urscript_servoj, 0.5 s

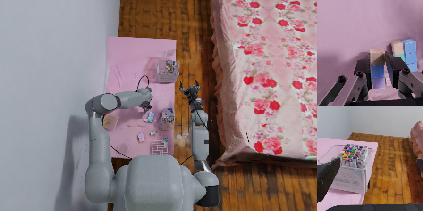R joints -57 80 32 95 8 -23 -10, 665 -219 261, 96 13 -25, 14 -99 0, 100. L joints -29 -83 112 -68 -147 36 -20, 517 72 51, 0 0 -100, -40 -92 0, 19. Camera 56 -6 1448, 34 -1 -94, 1 -100 2
servoj([-0.9920, 1.4037, 0.5523, 1.6632, 0.1320, -0.3967, -0.1662]) # right
rq_move(0) # right
servoj([-0.4993, -1.4443, 1.9540, -1.1798, -2.5644, 0.6358, -0.3530]) # left
rq_move(208) # left

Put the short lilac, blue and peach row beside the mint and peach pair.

servoj([-0.4392, -1.4157, 1.8600, -1.1383, -2.6694, 0.6052, -0.5053]) # left
rq_move(239) # left
